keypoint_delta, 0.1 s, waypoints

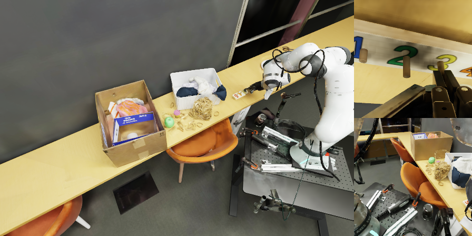R 578 1088 1088, -55 74 39, -61 -2 -79, 7. Camera 1151, 0 81 59, 100 0 0

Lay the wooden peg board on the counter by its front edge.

R507522494499501494507501505
